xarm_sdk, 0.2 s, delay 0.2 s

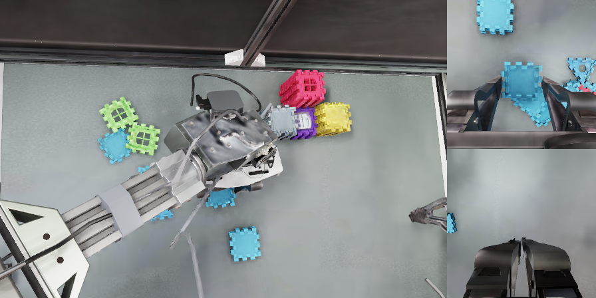R 133 -256 105, 8 43 -90, 2 -90 -43, 0. L 197 60 52, -21 2 -98, -11 99 4, 49. Camera 144 192 713, 16 -20 -96, -5 -98 20
right.set_servo_cartesian([132.8, -255.7, 104.8, -154.7, -4.6, -0.8])
right.set_gripper_position(0)
left.set_servo_cartesian([196.9, 60.2, 52.4, 177.6, -12.2, -173.1])
left.set_gripper_position(755)

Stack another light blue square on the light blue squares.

right.set_servo_cartesian([132.9, -255.5, 105.1, -154.7, -4.6, -0.8])
left.set_servo_cartesian([122.0, 12.2, 53.5, 180.0, -11.1, -176.7])
left.set_gripper_position(653)
